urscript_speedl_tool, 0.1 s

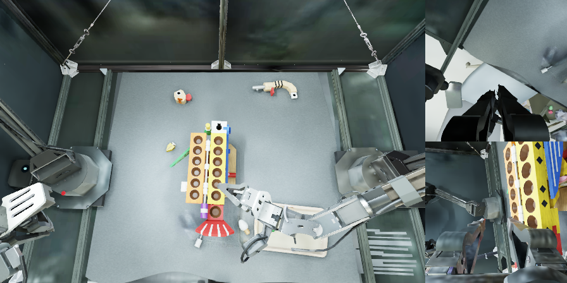R 27 616 85, -85 37 38, 35 93 -13, 30. L -327 513 -8, 18 95 -25, 83 0 56, 0. Camera 828, 0 95 32, 100 0 0

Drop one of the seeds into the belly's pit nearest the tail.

speedl(in_tool([0.018, -0.010, -0.059, -0.09, 0.13, 0.15]), a=5) # right
rq_move(124) # right
speedl(in_tool([0.000, 0.000, 0.000, 0.00, 0.00, 0.00]), a=5) # left
rq_move(255) # left
